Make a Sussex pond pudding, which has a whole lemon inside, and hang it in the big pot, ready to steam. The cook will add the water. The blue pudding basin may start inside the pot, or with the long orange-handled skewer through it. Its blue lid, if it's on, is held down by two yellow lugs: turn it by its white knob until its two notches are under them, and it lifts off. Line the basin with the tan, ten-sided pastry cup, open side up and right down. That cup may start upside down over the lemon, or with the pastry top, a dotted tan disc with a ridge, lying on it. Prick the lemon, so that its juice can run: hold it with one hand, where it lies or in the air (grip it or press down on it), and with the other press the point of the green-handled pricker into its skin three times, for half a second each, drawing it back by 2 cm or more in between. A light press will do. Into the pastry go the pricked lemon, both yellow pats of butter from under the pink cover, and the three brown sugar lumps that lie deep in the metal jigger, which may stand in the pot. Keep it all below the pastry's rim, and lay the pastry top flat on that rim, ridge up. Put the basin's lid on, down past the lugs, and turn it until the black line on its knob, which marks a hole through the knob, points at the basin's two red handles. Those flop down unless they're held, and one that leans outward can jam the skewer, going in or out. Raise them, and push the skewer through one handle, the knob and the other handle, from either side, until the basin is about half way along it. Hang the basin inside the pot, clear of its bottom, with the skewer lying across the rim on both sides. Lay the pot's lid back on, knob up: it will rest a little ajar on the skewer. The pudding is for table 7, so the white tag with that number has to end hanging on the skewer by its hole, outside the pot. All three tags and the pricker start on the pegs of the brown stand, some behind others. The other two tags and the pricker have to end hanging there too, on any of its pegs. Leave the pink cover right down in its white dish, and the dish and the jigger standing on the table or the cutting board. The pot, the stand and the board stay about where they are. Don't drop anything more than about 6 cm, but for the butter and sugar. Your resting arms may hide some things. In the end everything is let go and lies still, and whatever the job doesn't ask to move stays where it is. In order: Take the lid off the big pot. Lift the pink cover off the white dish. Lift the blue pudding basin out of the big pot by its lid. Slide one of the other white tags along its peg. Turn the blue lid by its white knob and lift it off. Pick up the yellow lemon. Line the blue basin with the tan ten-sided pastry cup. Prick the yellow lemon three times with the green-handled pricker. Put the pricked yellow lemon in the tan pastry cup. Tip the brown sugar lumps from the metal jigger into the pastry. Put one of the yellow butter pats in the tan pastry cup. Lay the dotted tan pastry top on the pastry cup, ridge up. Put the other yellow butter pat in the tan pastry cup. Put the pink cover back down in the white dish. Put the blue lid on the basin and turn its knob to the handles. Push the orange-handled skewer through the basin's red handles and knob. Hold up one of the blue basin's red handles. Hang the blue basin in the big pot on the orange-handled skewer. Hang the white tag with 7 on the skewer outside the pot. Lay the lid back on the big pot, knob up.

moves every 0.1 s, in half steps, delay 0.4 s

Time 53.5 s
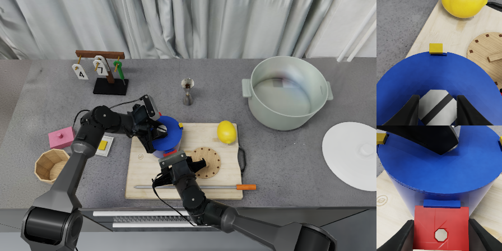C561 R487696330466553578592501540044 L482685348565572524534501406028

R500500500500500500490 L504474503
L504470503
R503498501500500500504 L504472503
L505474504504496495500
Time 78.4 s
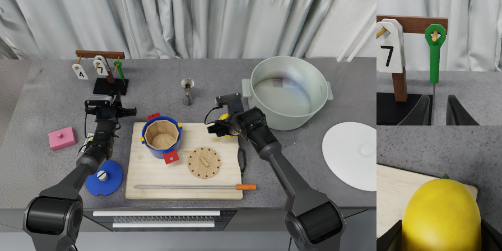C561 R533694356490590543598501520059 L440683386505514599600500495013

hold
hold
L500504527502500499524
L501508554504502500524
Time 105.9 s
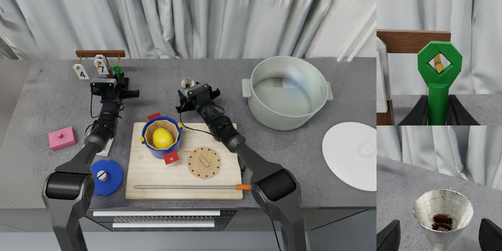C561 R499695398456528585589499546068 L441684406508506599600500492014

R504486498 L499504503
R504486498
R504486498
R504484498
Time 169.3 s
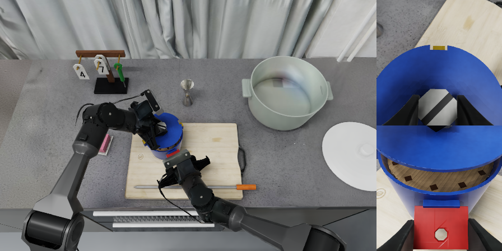C561 R489696330462554575589499546044 L482680348555579527544500410028

R500500500500500500490 L503520501
L501512506
R500500500500500500504 L499504507
L498504505503496501500
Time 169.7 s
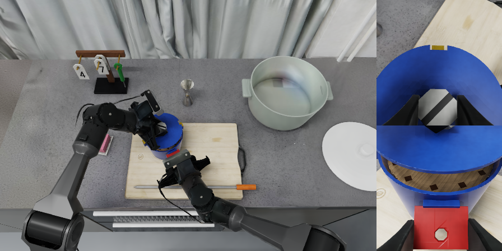C561 R489696330462554575589499546044 L482682347555579527544500410028

R500500500500500500490 L498508505
L498510505
R500500500500500500504 L498510505
L497510506
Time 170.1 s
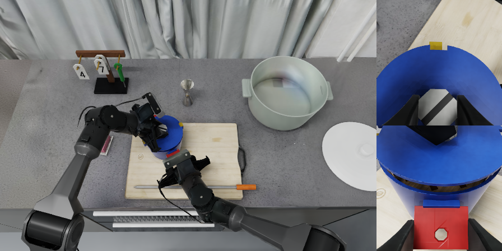C561 R489696330462554575589499546044 L482683347555579527544500410028

R500500500500500500490 L498510505
L498512505
R500500500500500500504 L498514505
L498516505
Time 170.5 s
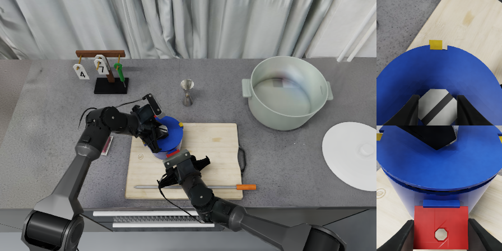C561 R489696330462554575589499546044 L482684347555579527545500410028

R500500500500500500490 L498518505
L498518505
R500500500500500500504 L498518505
L498518505
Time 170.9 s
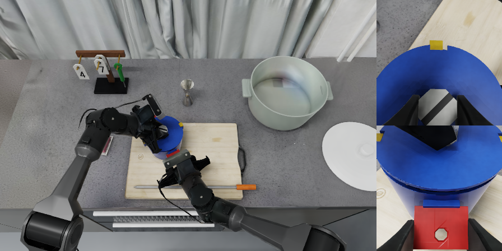C561 R489696330462554575589499546044 L482684347555578528545501411028

R500500500500500500490 L498518505
L497516504
R500500500500500500504 L496514502
L499504503
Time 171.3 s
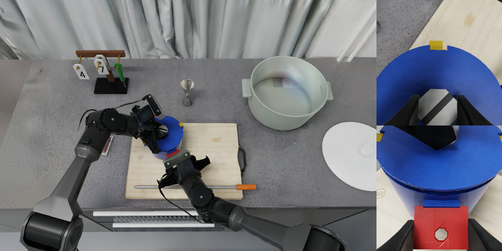C561 R489696330462554575589499546044 L482684347555578529545501411028

R500500500500500500490
hold
R500500500500500500504
R503500501495492498500
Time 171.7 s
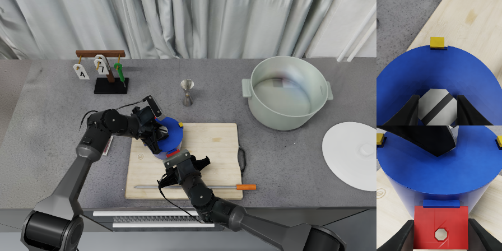C561 R489696330462554575589499546044 L482686347555578529545501411028

R508500503490484494490
R509500504485478492490
R511498503485476492504
R511498503485474492500
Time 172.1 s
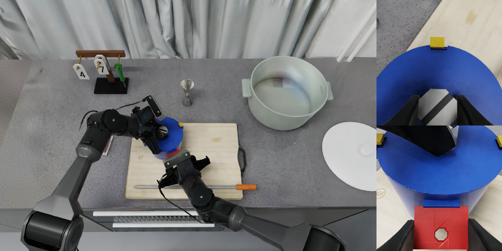C561 R489696330461554575588499547044 L482686347555578529545501411028

R509496504485474492490
R511496508486474491490
R511498508488472490504
R509498509489472492500
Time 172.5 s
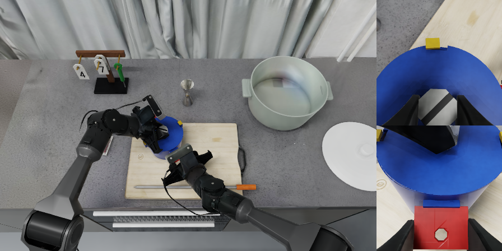C561 R491695331457561566583499555044 L482686348555578529546501411028

R508498511492470493490
R507498517496470497490
R505496522500470500504
R503498523502468504500
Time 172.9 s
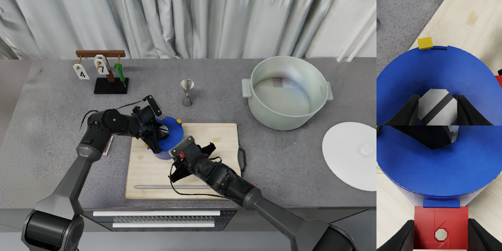C561 R495695332453571552574499567044 L482686348555578529546501411028

R502498526503468505490
R500498527504468507490 L496500502
R498498526504468507504
R498498526504470507500
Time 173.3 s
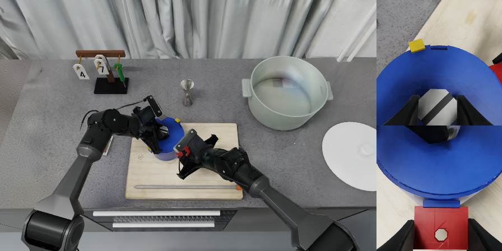C561 R498695334448575540560499580044 L483686347555579528545500411028

R498498526504470507490
R495498525502472508490
R493498522502474508504
R492498515502484508500
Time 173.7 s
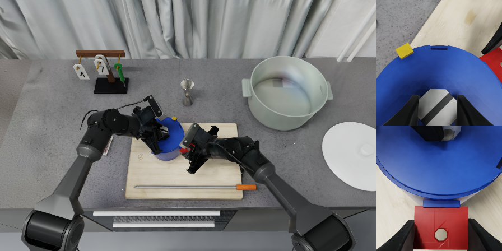C561 R500695337441575529544499590044 L482686347555579528545501411028

R489498510502494508490
R488498506502500508490
R488498506502500508504
R488498506502502508500
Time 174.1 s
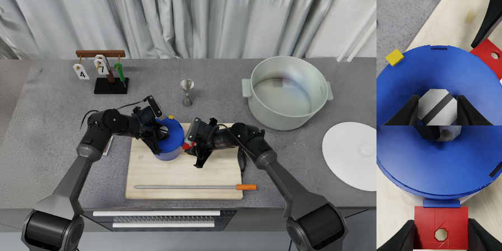C561 R501695340438575521531499595044 L482686347555579528545501411028

R488498506502502508490
R489498506501502506490
R488498504501502506504
R490498503
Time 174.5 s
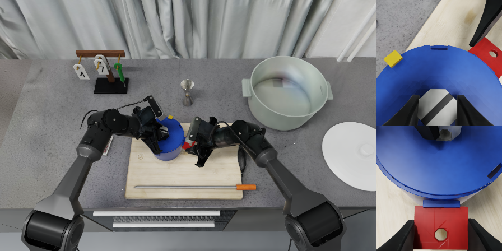C561 R501695340437575519529499596044 L482686347555579528545501411028

R490498503500502504490
R495498503
R496498505499504503504
R497498504
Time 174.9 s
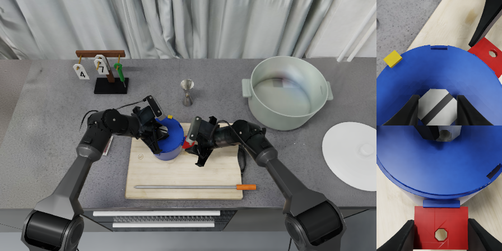C561 R500695341436574519528499596044 L482686348555579528545501411028

R496498502498504501490
R498498501500502500517 L502500499499500498517
R498498501500502500518 L502500499499500498517
R500496500500500500511 L502498499500500500510
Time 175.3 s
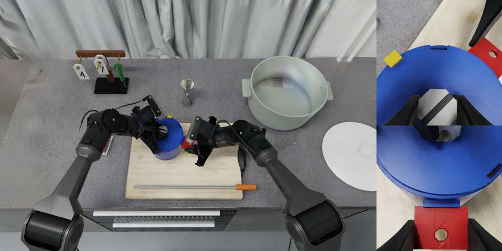C561 R500695341435573520528499596044 L482686348555579529545501411028

R503494492 L503496501
R502494490 L503496501
R502494490 L503496501
R501494493 L502496499
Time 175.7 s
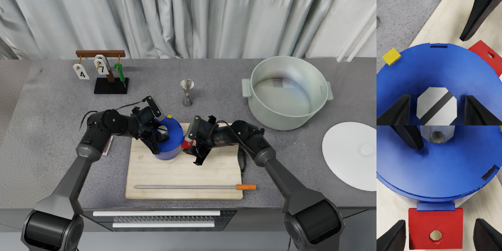C561 R500695342435573522531499595060 L482687348555579529545501411044

R519482485 L493474490
R537468481501498497500 L484454483504498498500
R568472467502494490500 L474436455504492495500
R590486457500490482500 L466422430506486495500
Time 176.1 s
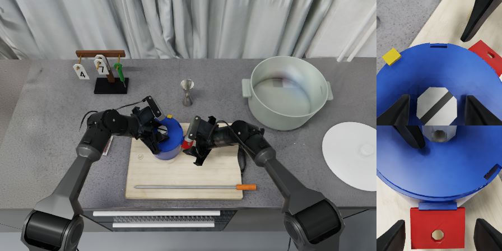C561 R500696341435573520530500596060 L482687348555579529545501411044

R611514440500484473500 L473438406502474495500
R622534427500480466500 L480462393498466496500
R631550418501478463500 L513492417495454496500
R634556416502476461500 L539512450497446495500
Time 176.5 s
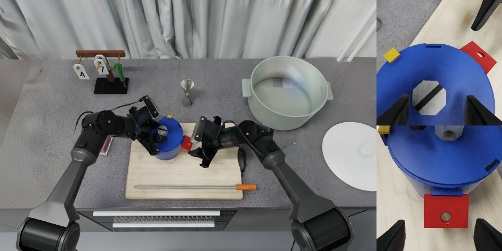C561 R507690337437575519527498596060 L479679342555577532548503412044

R624556422500476462500 L554524495499450494500
R613554427497478463500 L556528525502458495500
R593550440496482471500 L542520537505472497500
R580546449493484474500 L531520538505482502500
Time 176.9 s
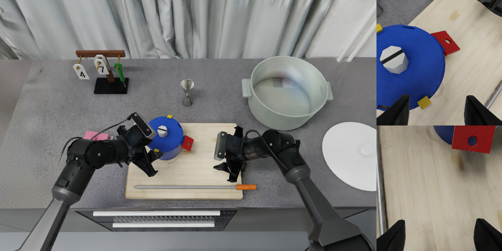C561 R528693324449585515516491598060 L480674325548577542565501424044

R557540463493488481500 L517510532508490503500
R542534473493492486500 L509500527510496502500
R527530482491494491500 L504492525510498502500
R519528488489496492500 L503492523510500502500
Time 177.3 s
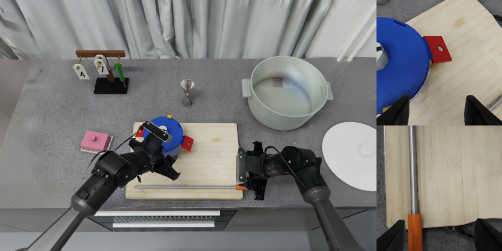C561 R543697314462591514504486599060 L488679326541578548578497438044

R513526491490498494500 L503494523510500502500
R511526492488498495500 L502494521511500503500
R511526492488498495500 L501494520508500503500
R511526492488498495500 L500494513505500502500
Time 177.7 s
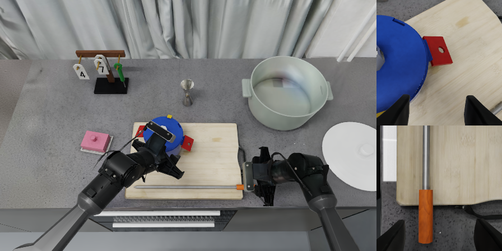C561 R547698312465593515501485599060 L489679327540578548579498439044

R509524495491500496500 L501496506
R507518496494500497500
R504510498
R502504499
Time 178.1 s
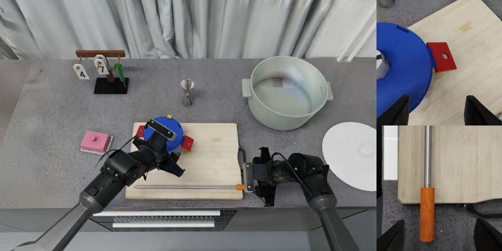C561 R547699311466593513500486599060 L489679329539577551579500439044

hold
hold
hold
R486512498492502493479
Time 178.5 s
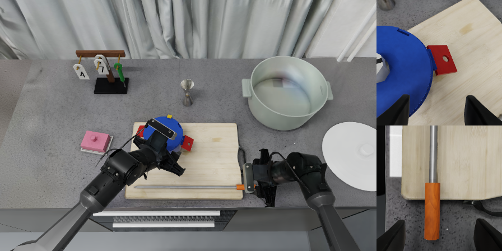C561 R548701311467594510500489599060 L489679329539577551579500439044

R472522494484502486479
R466524495483502484489
R470518498485502485500
R481510499491502491500
R488504499495502496500
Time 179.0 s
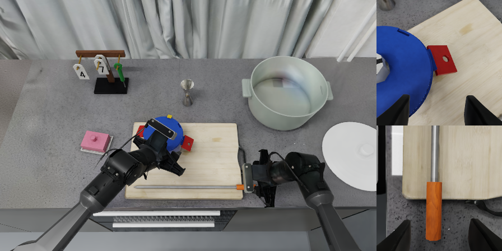C561 R548703310470595508500492600045 L489679329539577551579500439044

R493500499
R494500501
R494506501
R492512502
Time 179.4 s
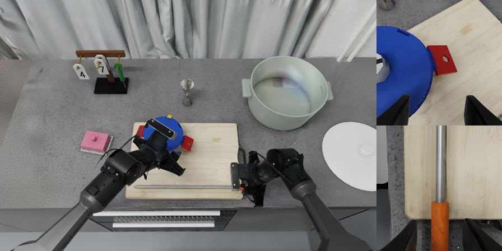C561 R543707310476597500502501600039 L489679329539577551579500439044

R492518502
R492522502
R494514501
R493506499
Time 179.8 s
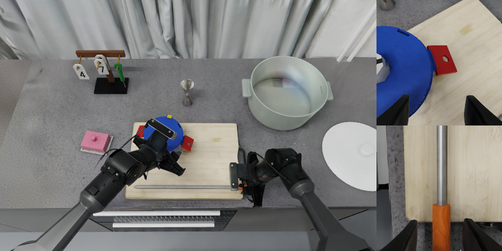C561 R543708309477597498502502600039 L489679329539577551579500439044

R495498498
R495498498
R495498498
R495498498
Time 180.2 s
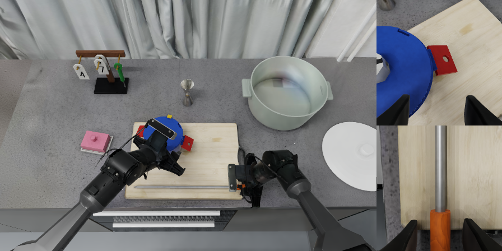C561 R542711310477597499503502600039 L489679329539577551579500439044

R495498498
R495498498
R498500501
R500500500
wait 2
R502500499500500500469
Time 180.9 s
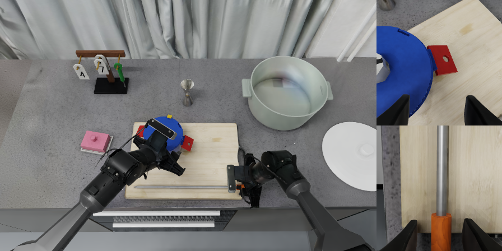C561 R542711309477597499501501600039 L489679329539577551579500439044

R502500499500500500469
R501500502500500500483
R501500502500500500493
R501500502500500500493
R501500502500500500493
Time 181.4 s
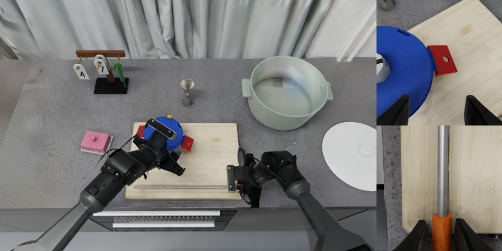C561 R542711309477597499501501600016 L489679329539577551579500439044

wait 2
R506480499504500500490
R514462497507502501490
R541452488516506501490
R565450482522510500490
R593464472527512500490
R613476466528514497490
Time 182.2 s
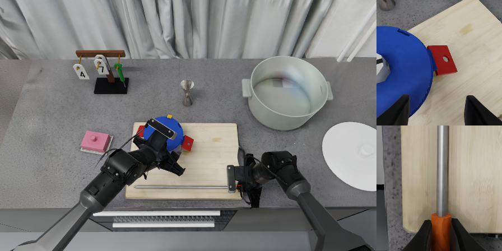C561 R542710309477597500501500600016 L489679329539577551579500439044

R623486467527516495490
R623490472525518496490
R620492487521518498490
R616492502520518499490
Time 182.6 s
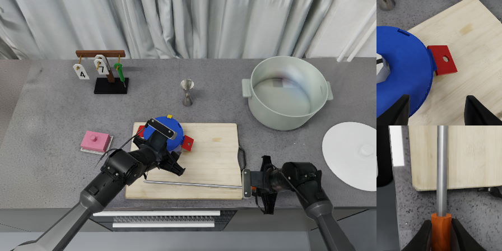C561 R556703305477596516509486599016 L489679329539577551579500439044

R597494526515516499490
R581494543513514500490
R557496561512512501490
R539492570513510500490
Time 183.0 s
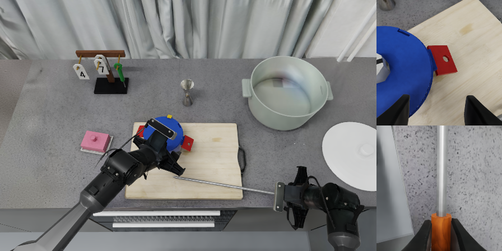C561 R577702301483594531519473594016 L489679329539577551579500439044

R520492564512506501490
R510492558510504502490
R503492541508504503490
R501492529505504502490
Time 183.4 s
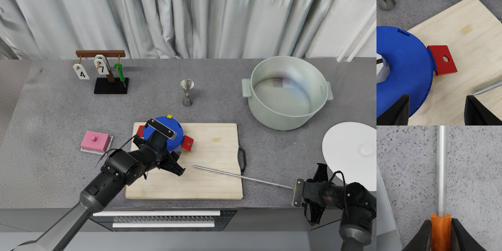C561 R586702306486592535523468592016 L489679329539577551579500439044

R501492520505504502490
R502492517505504502490
R504492516505504502490
R503492514505504502490
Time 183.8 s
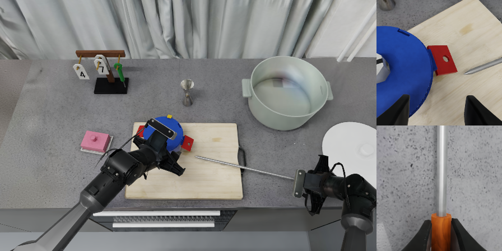C561 R588702312487591538523465591016 L489679329539577551579500439044

R502492512
R502494508
R501496506
R501498502
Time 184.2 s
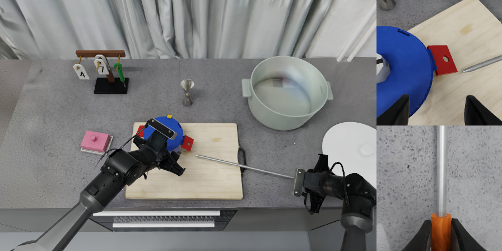C561 R588702313486591539523464590016 L489679329539577551579500439044

hold
hold
hold
R488500504 L498504501513500491500
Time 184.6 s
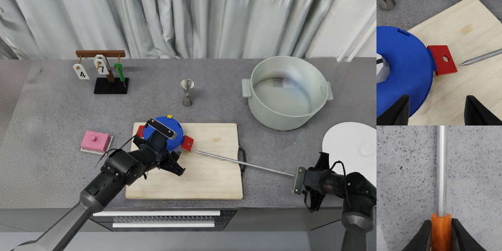C561 R588701314487590541525463590016 L489679329539577551579500439044

R475498508500502500490 L498508501525500483500
R472494510 L494512497541500470500
R474492507 L491508491550500462500
R486484503 L483500480556500457500
R492478502501502497490 L477492469558500456500
R497470499 L473484462553502459500
